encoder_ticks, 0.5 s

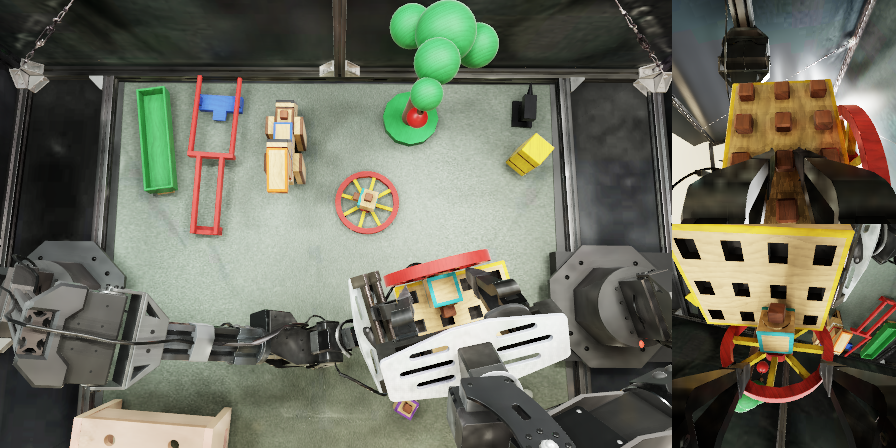R joints 16 5 -27 -34 114 -102, 22 -104 384, 50 7 -86, -27 96 -8, 57. L joints -9 38 9 -19 -89 -163, -15 -121 300, 23 -72 66, 96 29 -1, 12. Camera 14 -3 861, 15 1 -99, 1 -100 0
2226,2100,1744,1662,3341,885,57,1943,2477,2146,1831,1032,189,12

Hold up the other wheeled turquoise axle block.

2252,2116,1627,1616,3433,842,53,1945,2476,2146,1832,1032,189,0
